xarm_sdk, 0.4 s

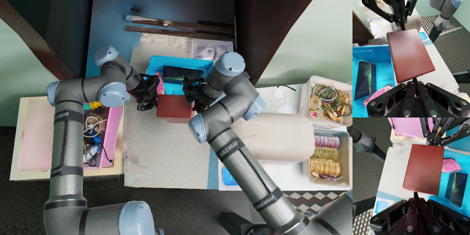R 536 -7 262, -16 25 -95, 98 17 -12, 0. L 553 146 234, -27 -46 -85, -93 35 11, 0. Camera 273 63 1207, 23 0 -97, 1 -100 0
right.set_servo_cartesian([536.2, -7.3, 262.3, -172.7, -15.9, 97.6])
right.set_gripper_position(2)
left.set_servo_cartesian([553.0, 146.2, 234.4, 172.4, -31.4, -106.4])
left.set_gripper_position(0)

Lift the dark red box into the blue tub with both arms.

right.set_servo_cartesian([558.4, -7.2, 265.6, -172.7, -15.9, 97.1])
right.set_gripper_position(0)
left.set_servo_cartesian([576.8, 139.3, 236.9, 172.1, -32.0, -106.7])
